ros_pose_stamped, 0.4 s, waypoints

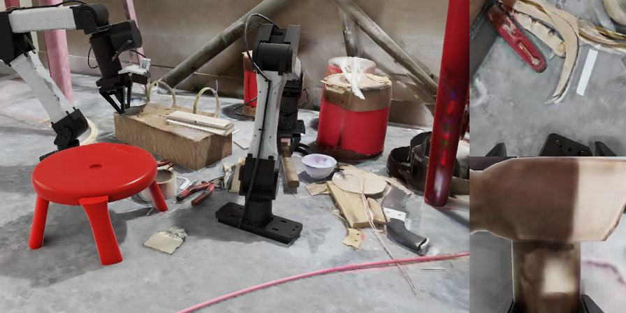R 385 -192 28, 15 9 -98, 52 -85 1, 31. L 67 146 196, 11 -22 -97, -91 -42 0, 44. Camera -866 -771 603, 78 48 -40, 52 -85 0
right_pose: {position: {x: 0.3847, y: -0.1917, z: 0.0279}, orientation: {x: -0.959, y: -0.269, z: -0.086, w: 0.021}}
right_gripper: {position: 0.0309}
left_pose: {position: {x: 0.0668, y: 0.1459, z: 0.1960}, orientation: {x: 0.837, y: -0.533, z: 0.105, w: 0.066}}
left_gripper: {position: 0.0440}

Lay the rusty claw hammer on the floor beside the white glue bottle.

right_pose: {position: {x: 0.3853, y: -0.1908, z: 0.0284}, orientation: {x: -0.958, y: -0.271, z: -0.089, w: 0.024}}
right_gripper: {position: 0.0605}
left_pose: {position: {x: 0.0668, y: 0.1460, z: 0.1961}, orientation: {x: 0.837, y: -0.532, z: 0.105, w: 0.065}}
left_gripper: {position: 0.0441}
